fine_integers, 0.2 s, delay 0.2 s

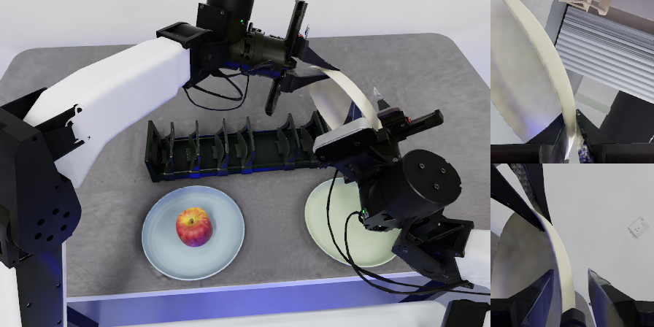R 305 -183 274, 99 -14 8, -16 -72 68, 29. L 363 -142 285, -5 -96 -27, 35 -27 90, 6. Camera -41 25 607, 59 -5 -80, -8 -100 0
30474,-18347,27445,17011,5284,17482,2890,36312,-14223,28478,18302,2960,-2907,604

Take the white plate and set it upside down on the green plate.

27581,-18271,26911,17142,5498,17277,3034,36603,-14218,28548,18285,3003,-2788,0
